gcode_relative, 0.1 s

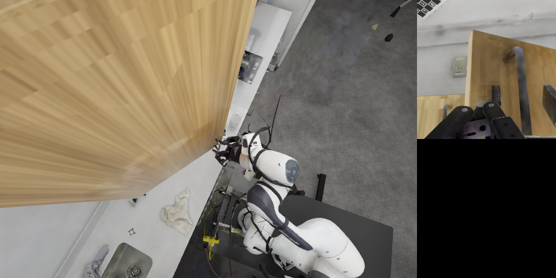R 347 -264 581, 70 -17 -70, 23 97 0, 44. Camera 317 -65 1337, 10 -28 -96, -94 -35 0

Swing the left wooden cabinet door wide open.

G91 G1 X-2.0 Y0.5 Z0.1 A0.0 B0.0 C0.2 S43.8
